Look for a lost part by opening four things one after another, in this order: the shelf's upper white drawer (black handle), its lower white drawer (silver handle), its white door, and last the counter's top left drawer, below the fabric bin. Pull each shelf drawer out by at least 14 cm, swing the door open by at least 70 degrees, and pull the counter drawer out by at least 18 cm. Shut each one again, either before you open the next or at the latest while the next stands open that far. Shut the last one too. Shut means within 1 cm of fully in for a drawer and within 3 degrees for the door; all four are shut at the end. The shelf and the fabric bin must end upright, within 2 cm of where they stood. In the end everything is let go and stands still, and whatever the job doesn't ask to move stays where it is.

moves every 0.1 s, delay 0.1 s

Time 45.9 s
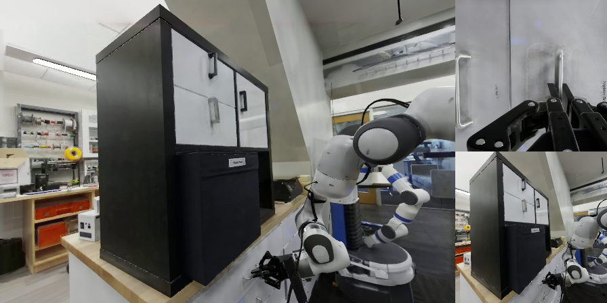C498 R521616442411534531472406521009e600492367

R501499502501500500491
R501499502
R501499502
R501499502
R501499502
R513500493500500499491
R525502484499500497491
R536503476498500496491
R548503467497500495491
R558503460496500493491
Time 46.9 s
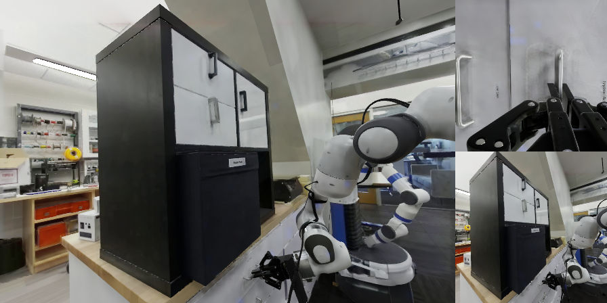C498 R522616442411534531472406521009e600491367

R564503455495500492491
R568504452495500491491
R570503451494499491491
R558503459495499493491
R557503460495499493491
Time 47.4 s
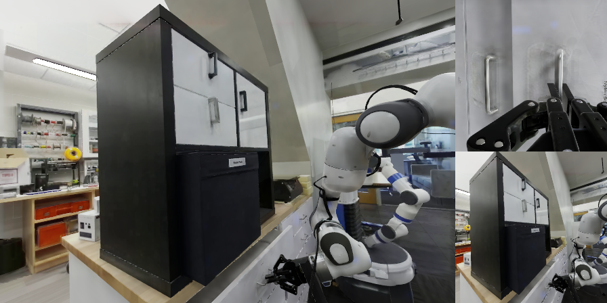C498 R535616432413538531468408524009e603483367

R558503459495499492491
R561503457495499492491
R562503456494499492491
R556503461495499493491
R553503463495499493491
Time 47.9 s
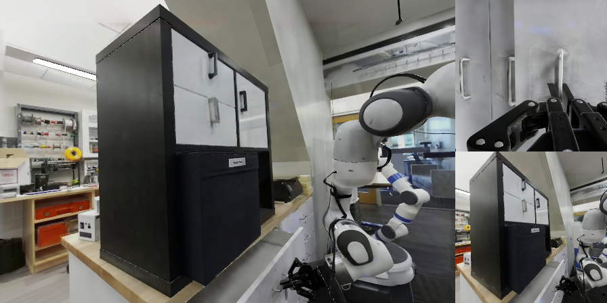C498 R546616424415543530464410527009e606476366

R548503466496499493491
R545503469496499494491
R542503471496499494491
R539503473496499495491
R536503475497499495491
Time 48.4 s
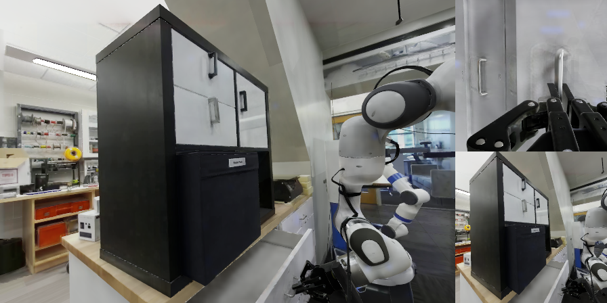C498 R554616418416546529462412529009e608472366

R535503476497499495491
R534503477497499495491
R534503477497499495491
R533503477497499495491
R531503479497499496491
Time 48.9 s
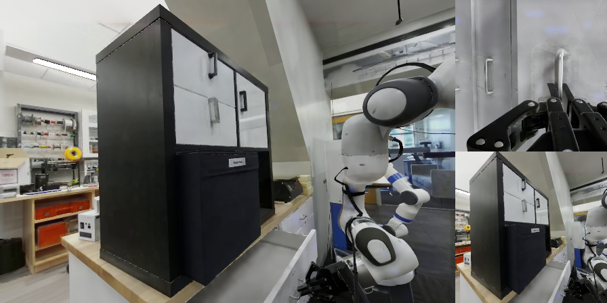C498 R558616415417548528460413529009e609471365

R529503481497499496491
R527503482497499496491
R526503483497499496491
R525503483497499496491
R525503484497499496491
R525503484497499496491
R525503484497499497491
R513503493498499498491
R501503502499499499491
R490503510500499500491
R478503519501499502491
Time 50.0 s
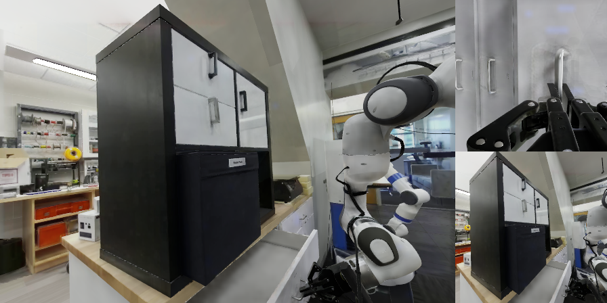C498 R559616414417548528460413530009e609470365

R467503527502499503491
R461503531502500503491
R457503534502500504491
R456503535502501504491
R457503534502501504491
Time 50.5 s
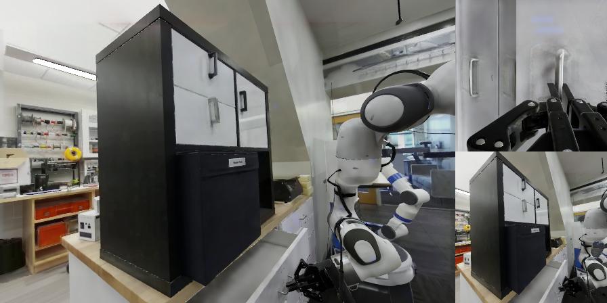C498 R548616423415544528463411526009e607475367

R458503534502501504491
R458503533502501504491
R459503533502501504491
R459503533502501504491
R459503533502501503491
